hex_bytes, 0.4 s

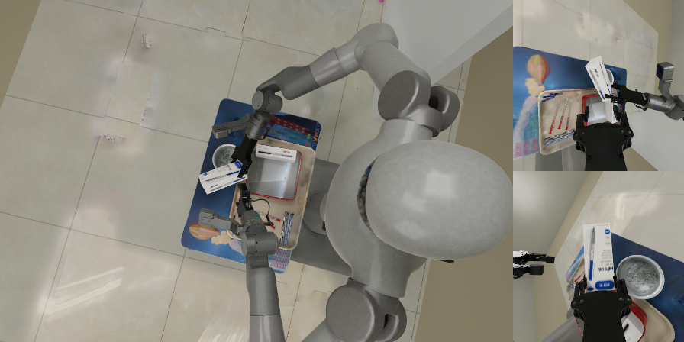R -57 1205 163, -40 56 -73, -43 59 68, 58. L -43 1117 62, -24 82 51, 12 -50 86, 59. Camera 1348, 1 99 13, 100 -1 0

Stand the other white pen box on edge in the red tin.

7BE7F06DD86F90C9BBC018A49868FC6E284C6882A2
